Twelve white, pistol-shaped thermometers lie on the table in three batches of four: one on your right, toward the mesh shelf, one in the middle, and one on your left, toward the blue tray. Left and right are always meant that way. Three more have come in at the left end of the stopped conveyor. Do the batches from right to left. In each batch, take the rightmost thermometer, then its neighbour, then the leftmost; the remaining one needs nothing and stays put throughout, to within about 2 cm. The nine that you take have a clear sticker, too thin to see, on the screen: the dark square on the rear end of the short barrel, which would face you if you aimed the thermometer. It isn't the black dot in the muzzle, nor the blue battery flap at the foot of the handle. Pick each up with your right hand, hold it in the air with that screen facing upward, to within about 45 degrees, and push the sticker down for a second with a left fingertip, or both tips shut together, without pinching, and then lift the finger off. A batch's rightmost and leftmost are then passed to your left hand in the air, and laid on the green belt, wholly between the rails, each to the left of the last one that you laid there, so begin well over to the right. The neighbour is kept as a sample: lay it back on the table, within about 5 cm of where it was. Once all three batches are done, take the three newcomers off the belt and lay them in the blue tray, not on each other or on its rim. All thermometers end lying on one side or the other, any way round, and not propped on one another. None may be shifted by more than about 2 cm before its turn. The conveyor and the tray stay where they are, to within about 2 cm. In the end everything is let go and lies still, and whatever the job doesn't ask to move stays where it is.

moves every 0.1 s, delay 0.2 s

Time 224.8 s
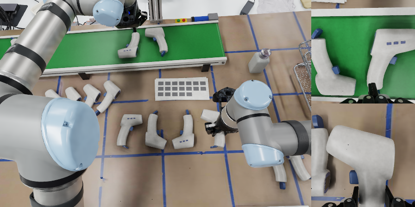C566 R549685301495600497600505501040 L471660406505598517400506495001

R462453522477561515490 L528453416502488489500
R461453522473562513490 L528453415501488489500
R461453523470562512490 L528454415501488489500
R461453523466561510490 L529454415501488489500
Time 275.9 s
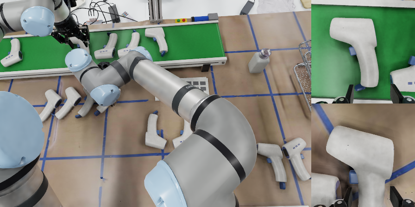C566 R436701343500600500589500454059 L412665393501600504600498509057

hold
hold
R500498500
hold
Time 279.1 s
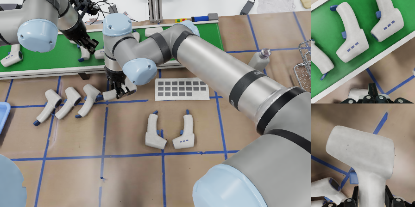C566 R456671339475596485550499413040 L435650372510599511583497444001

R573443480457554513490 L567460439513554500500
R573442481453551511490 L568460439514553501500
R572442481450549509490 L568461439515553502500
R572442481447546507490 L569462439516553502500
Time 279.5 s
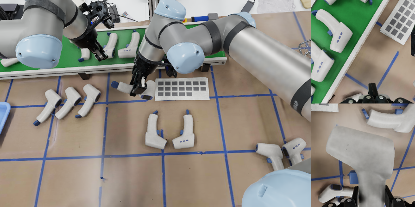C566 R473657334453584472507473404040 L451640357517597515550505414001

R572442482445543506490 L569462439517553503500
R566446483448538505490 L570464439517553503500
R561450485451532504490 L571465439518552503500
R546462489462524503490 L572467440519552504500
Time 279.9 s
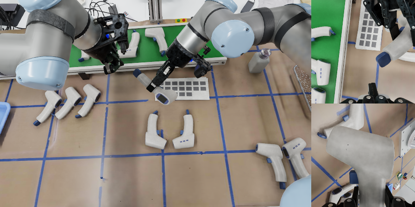C566 R491644329435566462476435428040 L468630343523596519508518402001

R533472492472516502490 L573468440520551504500
R520482496482510501490 L575473442521551505500
R511489498490505500490 L576476443522550506500
R506494499495503500490 L572488451520546506500
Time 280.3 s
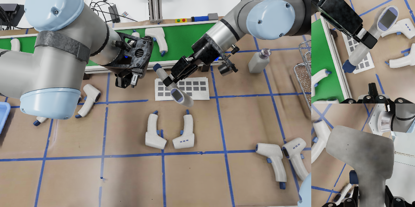C566 R503634326424550458466415461040 L486622328529593523466532412001

R503497500 L567499460519542506500
R501498500 L551507473515532504500
L536511485511523503500
L521511493507514502500
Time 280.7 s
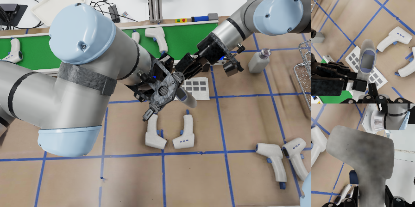C566 R505632326423547457465412467040 L503618316534590526434543438001

L511508497504508501500
L506506499502504501500
L503504500
L501503500
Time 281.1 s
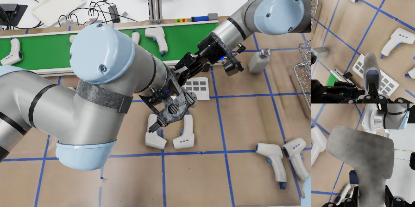C566 R505632326423547457464412468040 L510620313537589528425546452001

L501502500
hold
hold
hold
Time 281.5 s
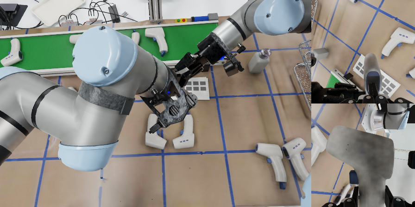C566 R505632326423547457464412468040 L510621313537589528424546454001

hold
L500503501
L500506502500501501500
L501511503501501502500
L502516504502502503500
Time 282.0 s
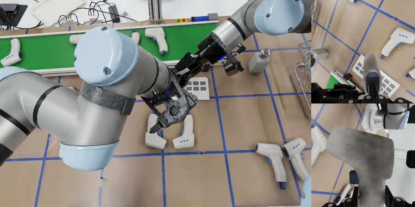C566 R505632326423547457464412468040 L510621313537589527424546454001

L503517504501502502500
L504516504
L504513503
L503509502
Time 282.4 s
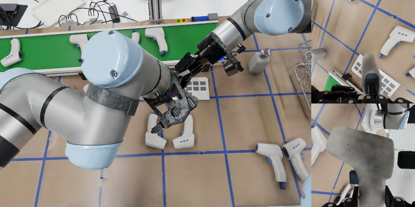C566 R505632326423547457464412468040 L511624314535589528423545455001

L502506501
L501503500
L500502500
hold
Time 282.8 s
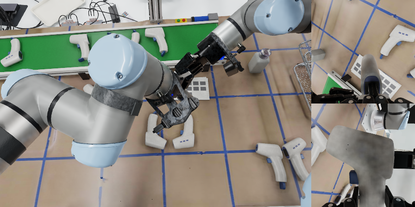C566 R505632326423547457464412467040 L512627315535589528422544455001

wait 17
L498497499
L496493497
R500500500499500501490 L493487496500500499540
R500500500498500502490 L489480495501500497540
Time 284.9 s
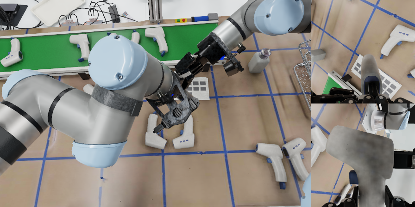C566 R505632326423547457464412467040 L512627315535589528422545456001

R500500500495500508490 L485481501504500489540
R500499501491500513490 L481486506506499482540
R500499501487499521490 L475495515509499472540
R499498501483499526490 L471501521512498464528
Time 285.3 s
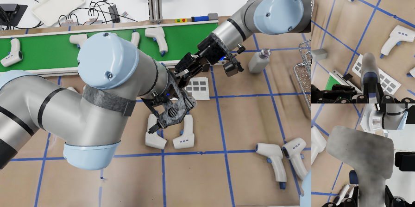C566 R505632326422544456467411469040 L509624314538588528424547456023

R499497501480499531490 L470506527514497458517
R499496501478499533490 L470510530516496454517
R500496502478500534490 L473512531517495454506
R500496502478500533490 L476514531517495455500
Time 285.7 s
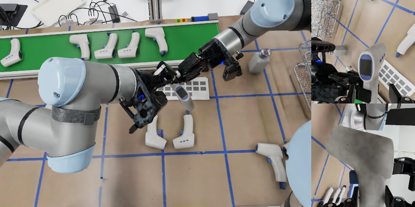C566 R505631325416522450486403481040 L504624320560572536441570460055

R500496503482500528490 L481512525515495463500
R500497503485500522490 L486510519512496470500
R500498502490500515490 L490507512509498479500
R500499501494500509490 L494505506505499487500
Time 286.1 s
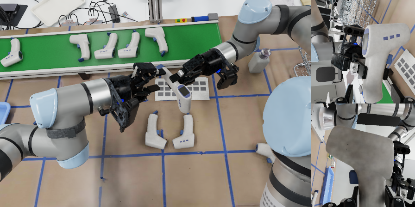C566 R505631326415489449513401499040 L498627328578541547472591469059

R500500500497500505490 L496503502503500493500
R500500500 L498501501501500497500
hold
hold
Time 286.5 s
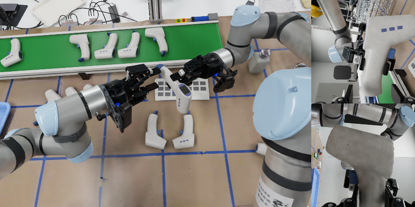C566 R505630326416478450522403506040 L497629330582527550485595474059

hold
hold
hold
L503502503500499500500
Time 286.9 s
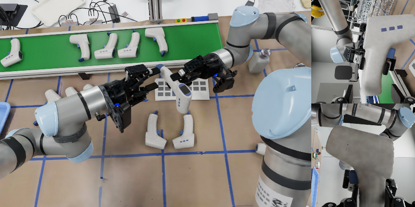C566 R505630326416477450523403506040 L496629330582526550486595474059

L507503506500498499500
L513506511501497499500
L518508515501497499500
L519508516
L519507515
L516505511
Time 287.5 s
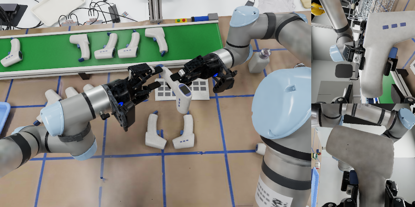C566 R505630326416477450523403506040 L499630333582525552487596474059

L512503508
L508502505500500500460
L504501503500500500460
L502500501500500500460
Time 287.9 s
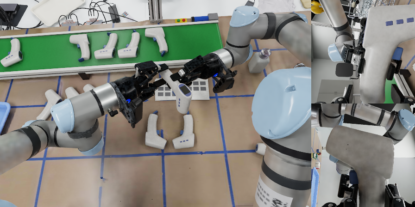C566 R505630326416477450523403506040 L502631336581525553488596474059

hold
L501500500500500500460
L501500500500500500463
L501500500500500500463
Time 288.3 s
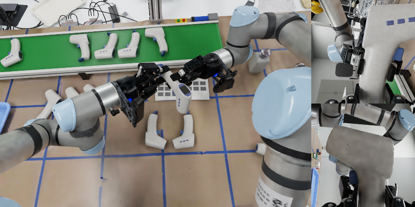C566 R505630326416477450523403506040 L503632336581525553488596474038

R500500500500500500519 L501500500500500500463
R501500500500500500519
R504501502500500500519 L498499499
R507502504500500500519 L496498497
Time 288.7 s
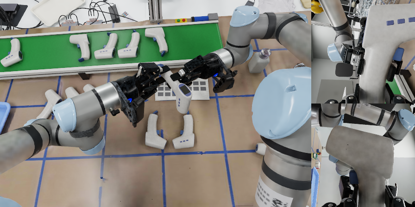C566 R505630326416477450523403506040 L503632336581525553488596474038

R518506511501500500516 L490498497
R527510517 L485497498500500502490
R517517519510501498500 L472500509500501507490
R504523518518502497500 L460502520499502512490
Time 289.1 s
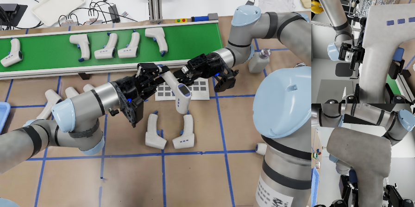C566 R506630327416477450523403506059 L502632336581525553488596473038

R477532514533502495500 L441506534498504519490
R454539511545503493500 L427508546497506524490
R435544509555500492500 L415510554496507528490
R423548508562497491500 L408511557496509530490
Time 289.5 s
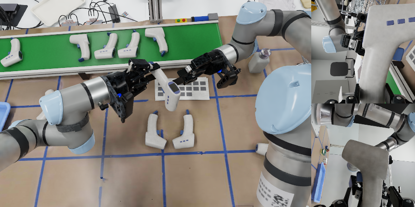C566 R508636331415486449521403492059 L493632340579533552478594473038

R417549509565492490500 L404513559495510531490
R414549509566488490500 L402514559495511532490
R412549509567483489500 L402516559494512532490
R409551509568479488500 L402517559493513532490
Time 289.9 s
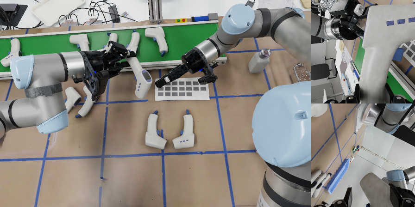C566 R491648332417518448515416448059 L472636355571554545455584472038

R406552509568473487500 L402521559492514531490
R404553510567469486500 L402522560491514531490
R404553510564464484500 L402524560491515530490
R406553511560461483500 L402526560490515530490
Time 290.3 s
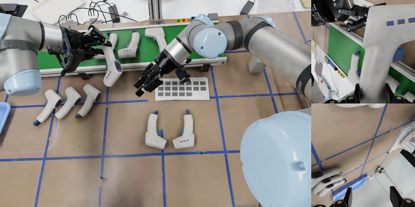C566 R472660334428551453520451415059 L448640370558573536431567473038

R408552511554458480500 L402529560490516529490
R410552511550455478500 L402531560489516529490
R411551510545453476500 L403534559488517528490
R412551509541451474500 L404536559487517528490
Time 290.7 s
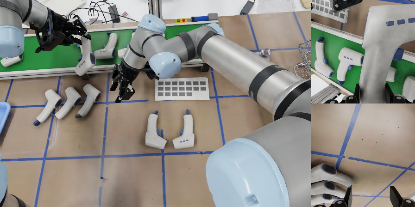C566 R449673336451581468546492411059 L425646384541588523414546478038

R418548508535452473500 L406539558487517527490
R423545506530454473500 L408542557486517526490
R440536504522463477500 L420545549487515523490
R454528502515471482500 L431547542488514519490
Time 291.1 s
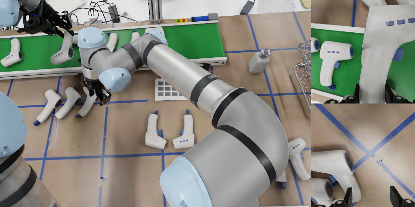C566 R429684338479597486577507436059 L402655399521597509403522487038

R471519501509482488500 L451548529491510514490
R484512500505489492500 L467548519494507509490
R492508500503494496500 L481546510497504505490
R496505500501497498500 L490544505498502503490
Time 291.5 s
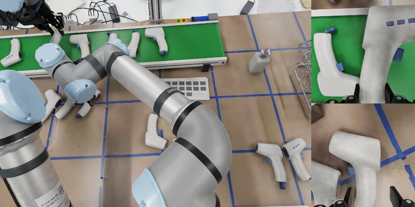C566 R416691339497600498591502460059 L385666410505600498400505497038

R498504500 L494537503
R499504500 L497532501
R500503499 L499523500
R500502499 L499516500
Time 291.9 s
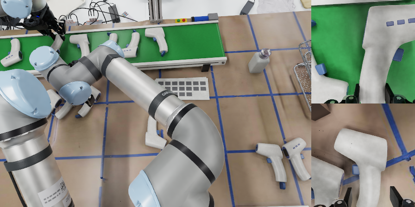C566 R415692339500600500593500463059 L381676412502600496400502500038

L500510500500500500519
L500506500500500500519
L500500499500500500519
L500495499500500500519
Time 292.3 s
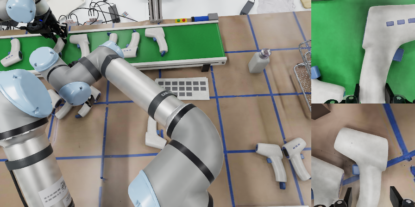C566 R415693339500600500593500463059 L381680412501600495400501500038

L500478499500500500514
L500463499
L500452500
L500449500
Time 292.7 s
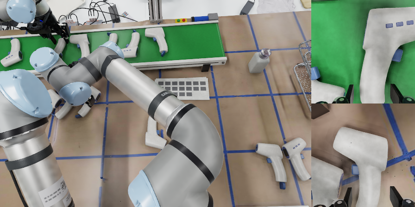C566 R415693339500600500593500463059 L381679412501600495400501500057

L500460500
L500472500
L500482500
L500490500
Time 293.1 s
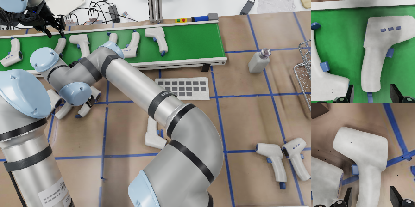C566 R415693339500600499593500463059 L381669412501600495400501500057

L500493500
L500496500
L500498500
hold
